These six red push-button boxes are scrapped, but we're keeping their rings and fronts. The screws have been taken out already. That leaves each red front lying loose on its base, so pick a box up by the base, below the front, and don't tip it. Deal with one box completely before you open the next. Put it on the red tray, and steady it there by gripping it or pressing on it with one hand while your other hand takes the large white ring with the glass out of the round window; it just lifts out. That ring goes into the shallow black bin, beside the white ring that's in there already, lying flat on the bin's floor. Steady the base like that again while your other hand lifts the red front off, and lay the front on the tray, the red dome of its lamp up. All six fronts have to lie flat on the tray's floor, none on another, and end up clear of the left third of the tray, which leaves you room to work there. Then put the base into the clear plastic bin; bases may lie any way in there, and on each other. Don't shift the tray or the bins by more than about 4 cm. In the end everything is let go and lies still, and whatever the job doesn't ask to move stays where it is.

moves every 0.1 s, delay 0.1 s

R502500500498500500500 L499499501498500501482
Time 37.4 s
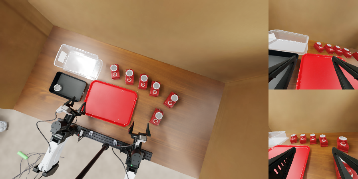C584 R511685217518503598598512482093 L409690253542509590589475462094

R503500499497500501500 L498498501497500501482
R508503498492501501500 L494497503493499503492
R513503497489502501500 L492492504492499504500
R517499496487503501500 L490490506490500505500
R517494495488503501500 L490491506489501506500
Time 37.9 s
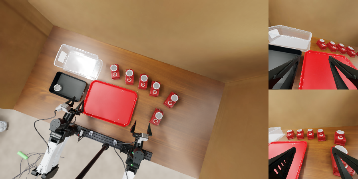C584 R515691216522516596596513476093 L405692254537521590591474469076

R518495496487502501500 L491491506488501506500
R519496496486502500500 L493490506488502506500
R519496497486501500500 L492490507489502506500
R519496498487501499500 L491491508489501506500
R523496497486503499500 L490491508489501507500
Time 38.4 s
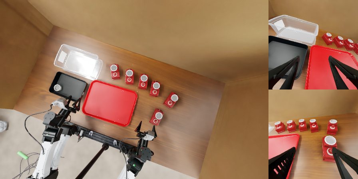C584 R524697213528541587593512465093 L399693257530545584595475479076

R526498496485505498500 L489491508488501507500
R528498497485505498500 L485490510488499508500
R529498496485505498500 L482491512488498509500
R530500496484505498500 L482491512489498509500
R530502496483505497500 L481492512488498510500
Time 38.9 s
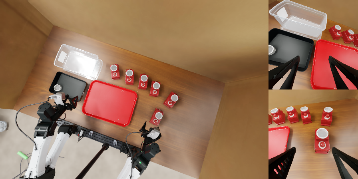C584 R532703210530563572590507457093 L393694260523566571597479488076

R521505498489503498500 L480492512488498510500
R512508499495501498500 L479492513488497510500
R510504500 L478494512487497510500
R509505500 L478492513487497510500
R507510498 L479493513488497510500
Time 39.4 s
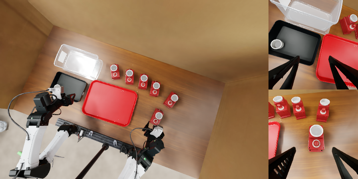C584 R538707210532571563589501454093 L387695263513584552599487496076

R505509498 L481493512490497509500
R504507499 L483494510492497508500
R502505500 L487494508496498506500
R501504501 L488494507496499506500
R500504501 L488495506494499506500
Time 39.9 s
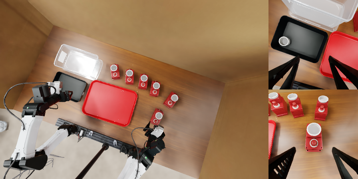C584 R539709209533571562588500453093 L382695265505592538600494501076

R501504501 L487495508493499506500
R502502502502500500500 L489496507495499505500
R503500503502500499500 L492496505497500503500
R502499502 L494496503
L495495503
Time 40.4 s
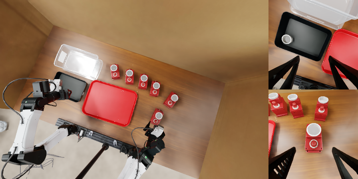C584 R540710209533570563588500453093 L380695266501595530600498503076

L495495503
L495495503
L496496503
L496496503
L496496503
L496496503
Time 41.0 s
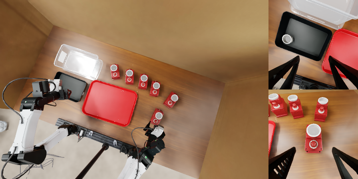C584 R540709209534570563588500453093 L380695266501596529600498503076

L496496503
L496496503
L497496503
L498498502
hold
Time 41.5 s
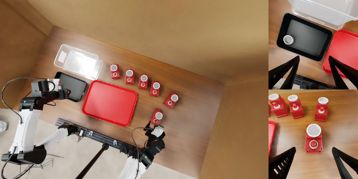C584 R540710209533570564589500453093 L379694267500595530600499502076

hold
hold
R501506501
R501512501
R500524500500499500500
R499530500
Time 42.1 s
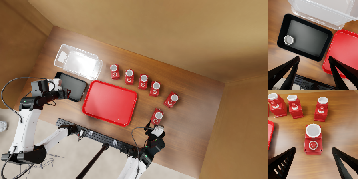C584 R541712210534568564589500453093 L379694267500595530600499502076

R498524498
R497522498
R499518500
R499518500
R498518499
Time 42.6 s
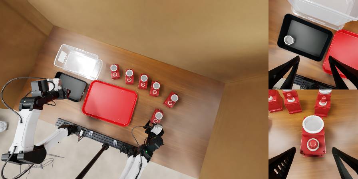C584 R541722210534569564589500454093 L379694267500595530600499502076

R499514500
R498512500
R498511500
R499509500
R498509500
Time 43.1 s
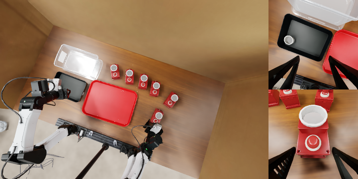C584 R541728210533569564589501454093 L379694267500595530600499502076

R498509500
R498508500498499501500
R498505500
hold
hold
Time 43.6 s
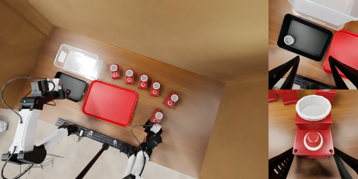C584 R541731210532570563589501454093 L379694267500595530600499502076

hold
hold
R500499501500499499474
R500499501500499499474
R500499501500499499487
hold
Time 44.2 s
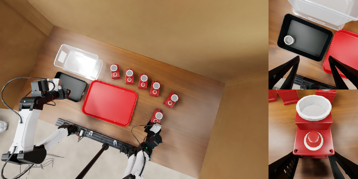C584 R540731210532570563589501454068 L379694267500595530600499502076

hold
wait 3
R501499500500500500460
R501499500500500500460
R501499501500500500460
R500499501500500500460
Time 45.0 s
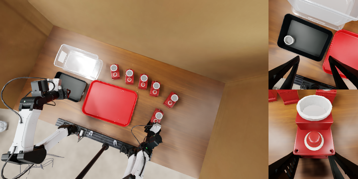C584 R540731210532570563589501454067 L379694267500595530600499502076

R500499501500500500460
R505488504502500498490
R510477508504500496490
R510469509504500495490
R510462510505500495490
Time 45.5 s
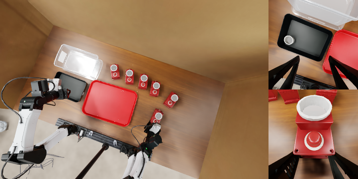C584 R540730209531571563589501454067 L379694267500595530600499502076

R511454511506500494490
R512449512506500494490
R509450515506501494490
R506451517505502493490
R499457522505501494490
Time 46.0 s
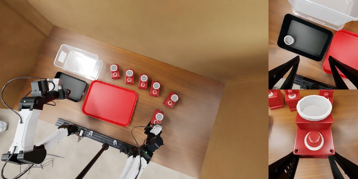C584 R539720210531572563589500455067 L379694267500595530600499502076

R496462525506502495490
R493472529505502497490
R490479530504502499490
R488483531504502499490
R488481534505503498490
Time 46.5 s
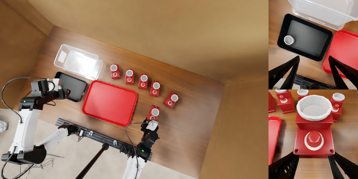C584 R531715218527572564592499462067 L379694267500595530600499502076

R487478537506503497490
R486477539507503498490
R485478540507503498490
R483479540507503498490
R489479533507504498490
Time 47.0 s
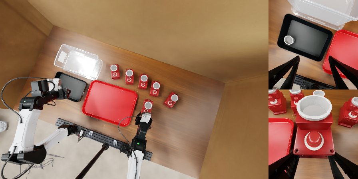C584 R519715230523572565595499468067 L379694267500595530600499502076

R486479531507504499490
R481478532507503499490
R483478530507502499490
R480478528508503499490
R475478526508503499490
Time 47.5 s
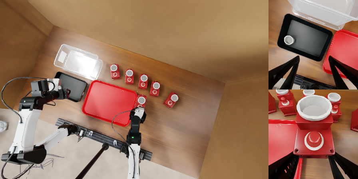C584 R509715238520573566596499473067 L379694267500595530600499502076

R478479524508503500490
R477479521507503500490
R473480518507503500490
R476481516507502500490
R475482515506503500490
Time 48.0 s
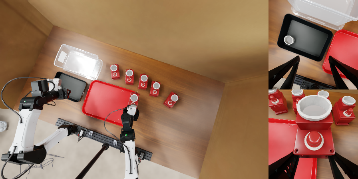C584 R495714241516572567598499478067 L379694267500595530600499502076

R472482515506503500490
R472481516507503500490
R470480517507503500490
R468481516507503500490
R467481517507502501490
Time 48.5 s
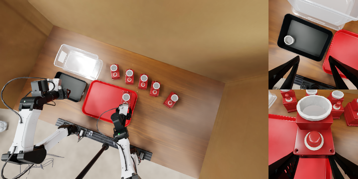C584 R481715243512572568599498484067 L379694267500595530600499502076

R466481516507502501490 L504499500
R464481516506502501490 L509498501
R460481516507502501490 L512498502499499500500
R474481516507503501490 L510498502
R474482516507504501490 L515497504
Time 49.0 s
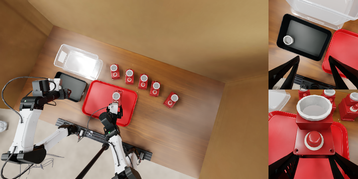C584 R465714244507572569600499491067 L381694267500596529600500501076

R470482515507503501490 L520495505499498500500
R459482516507501502490 L526494507
R471482514506502502490 L518496505499497499500
R472482514506503502490 L520496505498496500500
R469482515506502501490 L525494506498497500500
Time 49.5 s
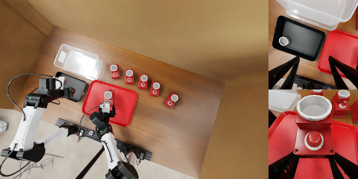C584 R452714246504572569600499495067 L388692269500596527600500501076

R458483515507501502490 L532493508498497500500
R470483514507502502490 L522495506499496500500
R471484513506502502490 L523495506499496500500
R468484514505502502490 L527494506499496500500
R457484514506500502490 L535492509498497500500
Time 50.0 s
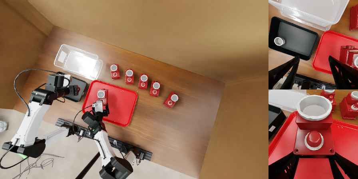C584 R439714247501573569600499500067 L399690272500597524600500500076

R467484512506501503490 L525495506499496500500
R472492513506502503490 L528497507499496500500
R474499515506503502490 L533497506498496500500
R472502516506502502490 L537497507498497500500
R482506511505502502490 L535508501495497499500
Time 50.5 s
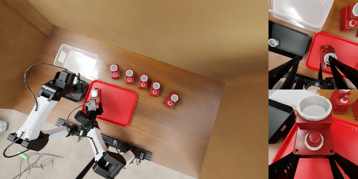C584 R426717249497573568600499504067 L412687275500598520600500500076

R493508509505503501490 L533518495492496498500
R500509507504504500490 L531522491491497498500
R502511505503504499490 L523526489490497498500
R503511504503504499490 L514525488491497498500
R504509504503504499490 L508525488491498498500
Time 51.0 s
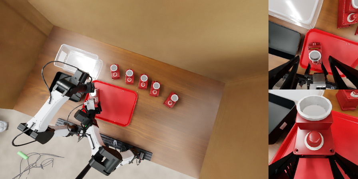C584 R422723250496572569600500506067 L422694274499599511600501501076

R504507503503504499490 L506526487491498499500
R504505504503504499490 L505526486491499500500
R504504504503504499490 L505523487492499500500
R504502504503504499490 L505519489494499499500
R504504503503504499490 L505516491495499499500
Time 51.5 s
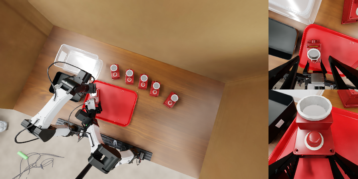C584 R422727250496573569600500505067 L423700272499600505600501502076

R504505503503504500490 L505514491495499500500
R505507503503504499490 L504514492495499500500
R505508503503504499490 L504514492495499500500
R505506503503504499490 L504513492495499500500
R505504502503504499490 L504511492496499500500
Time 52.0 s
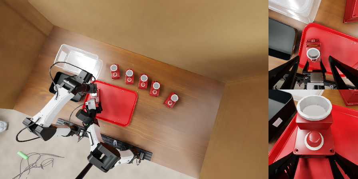C584 R421729250496572569600501505067 L423702272499600503600501502076

R506504501502504498490 L504510492496499499500
R506503501502504498490 L504509492497499499500
R506503501502504498490 L504509492497499499500
R506503501502504498490 L503509492497499500500
R506503501502504498490 L503509492496499500500
